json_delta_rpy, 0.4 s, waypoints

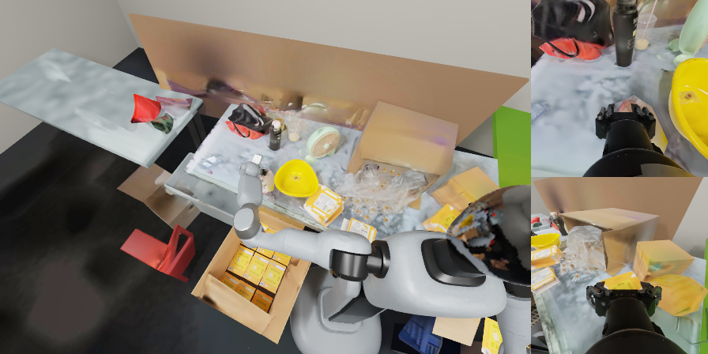R 296 -466 173, 74 30 -60, 37 -93 -1, 102. L 587 538 27, 57 -12 -81, -27 -96 -5, 50. Camera -168 447 1224, 51 4 -86, 9 -100 0

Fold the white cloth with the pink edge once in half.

{"left": {"position": {"x": 1.9, "y": -3.0, "z": 15.9}, "rotation": {"roll": 0.1, "pitch": -0.5, "yaw": -14.3}}}
